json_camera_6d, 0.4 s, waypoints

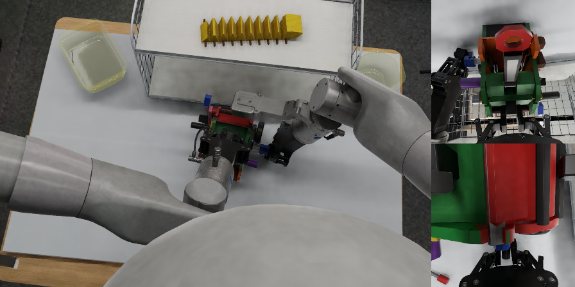R 115 17 1050, -34 31 89, 22 -89 40, 14. L 25 -12 942, 18 -42 89, -97 -23 8, 14. Camera 1021, 0 -32 -95
{"right": {"position": [0.115, 0.017, 1.050], "rotation": [-0.914, -0.333, -0.233, 0.222, -0.889, 0.400], "gripper": 0.014}, "left": {"position": [0.025, -0.012, 0.942], "rotation": [-0.165, 0.877, 0.450, -0.971, -0.226, 0.084], "gripper": 0.014}}

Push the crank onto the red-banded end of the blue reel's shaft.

{"right": {"position": [0.116, 0.023, 1.049], "rotation": [-0.915, -0.333, -0.228, 0.223, -0.889, 0.401], "gripper": 0.014}, "left": {"position": [0.025, -0.012, 0.942], "rotation": [-0.165, 0.878, 0.450, -0.971, -0.226, 0.084], "gripper": 0.000}}
